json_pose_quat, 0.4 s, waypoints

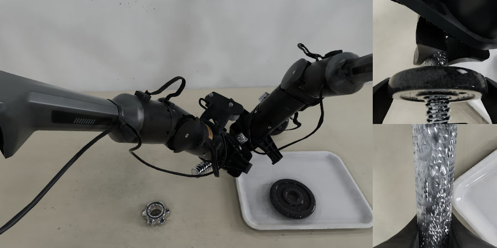R 415 -121 55, 18 43 -88, -68 -59 -43, 22. L 377 -93 76, 44 -46 -77, -71 -70 2, 94. Camera 7 -10 487, 75 0 -66, -2 -100 -2
{"right": {"position": [0.415, -0.121, 0.055], "rotation": [0.240, -0.892, 0.383, 0.001], "gripper": 0.022}, "left": {"position": [0.377, -0.093, 0.076], "rotation": [0.138, 0.870, -0.360, 0.308], "gripper": 0.094}}

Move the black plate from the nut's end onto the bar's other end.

{"right": {"position": [0.417, -0.123, 0.055], "rotation": [0.241, -0.891, 0.386, -0.001], "gripper": 0.000}, "left": {"position": [0.335, -0.051, 0.088], "rotation": [0.135, 0.870, -0.364, 0.305], "gripper": 0.075}}
